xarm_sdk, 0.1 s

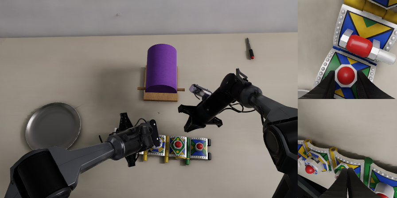R 282 -109 67, -27 51 -82, -13 -86 -50, 0. L 240 108 62, 24 31 -92, -94 -17 -31, 26. Camera 10 -1 872, 43 3 -90, 1 -100 -3
right.set_servo_cartesian([282.1, -109.2, 66.5, -148.7, 17.5, 1.7])
right.set_gripper_position(0)
left.set_servo_cartesian([240.3, 107.8, 62.1, -161.5, 14.5, -74.8])
left.set_gripper_position(222)

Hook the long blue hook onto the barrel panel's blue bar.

right.set_servo_cartesian([282.0, -109.2, 66.4, -148.7, 17.5, 1.6])
left.set_servo_cartesian([239.7, 123.8, 58.0, -167.5, 4.1, -73.8])
left.set_gripper_position(203)
